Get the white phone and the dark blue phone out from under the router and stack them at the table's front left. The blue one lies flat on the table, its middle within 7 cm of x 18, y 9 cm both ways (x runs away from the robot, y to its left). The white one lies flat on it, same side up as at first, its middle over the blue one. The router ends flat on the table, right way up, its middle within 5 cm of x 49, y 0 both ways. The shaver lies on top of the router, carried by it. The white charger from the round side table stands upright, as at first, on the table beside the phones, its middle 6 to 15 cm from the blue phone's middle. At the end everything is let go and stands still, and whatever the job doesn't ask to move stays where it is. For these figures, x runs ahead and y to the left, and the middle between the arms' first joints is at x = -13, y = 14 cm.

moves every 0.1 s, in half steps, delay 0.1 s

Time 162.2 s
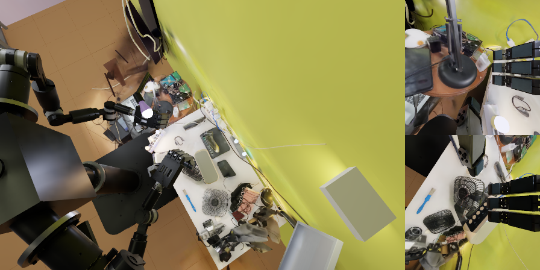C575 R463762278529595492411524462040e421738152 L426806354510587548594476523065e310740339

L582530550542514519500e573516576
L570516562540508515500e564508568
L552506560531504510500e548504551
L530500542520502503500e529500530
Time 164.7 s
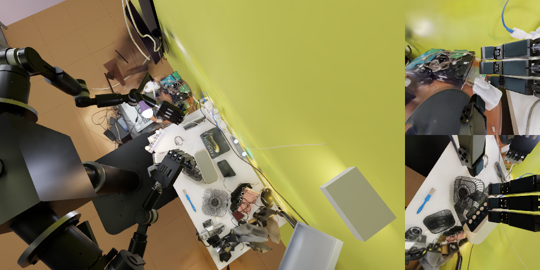C575 R463762278529595492411524462040e421738152 L450815376506567574599488503018e335742363

hold
L500488500
L498478499
L499474502
L501480503
L499484497
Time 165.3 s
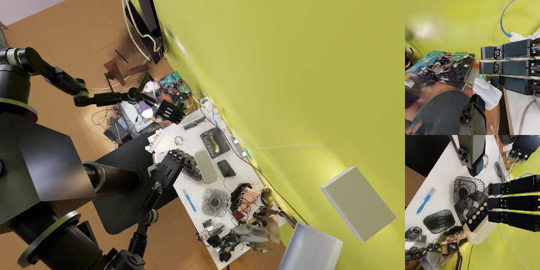C575 R463762278529595492411524462040e421738152 L450811376506567574599488503018e334743364

L500482493
L499478490
L498478487
L497480486
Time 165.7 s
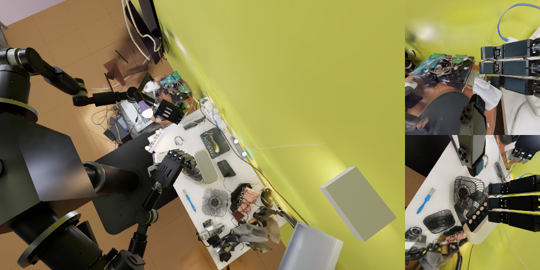C575 R463762278529595492411524462040e421738152 L450807374506568574599488503018e332743364

L498490492
hold
hold
hold
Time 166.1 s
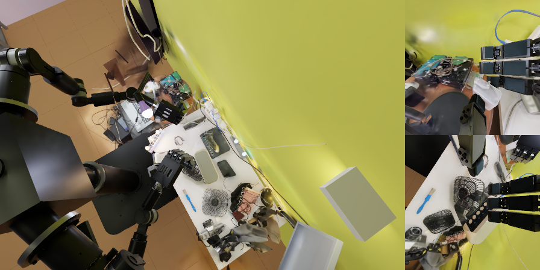C575 R463762278529595492411524462040e421738152 L450805373506567574599488503018e330743364

L499500490
L498500477
L498500473
L499500471500498500500
L499500471
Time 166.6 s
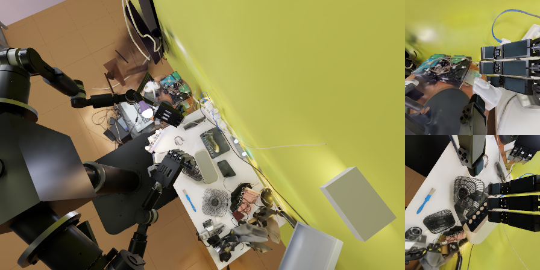C575 R463762278529595492411524462040e421738152 L449805369506567574599488503018e330743362

L499500471
L498500473
L497500475
L498500473
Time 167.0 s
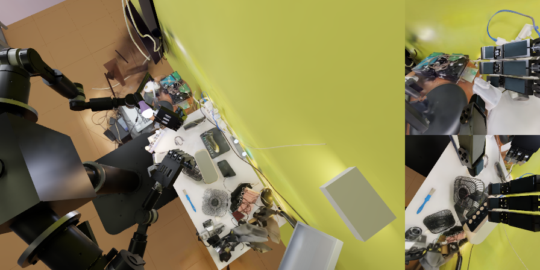C575 R463762278529595492411524462040e421738152 L449805362505567574599488504018e329743357

L498498473500498500500
L496500472
L496500472
L496500472
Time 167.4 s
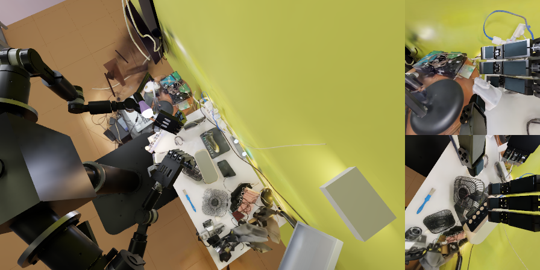C575 R463762278529595492411524462040e421738152 L448805356505567574599488505018e328743353

L498500473
L499498471
L499498471
L499500483
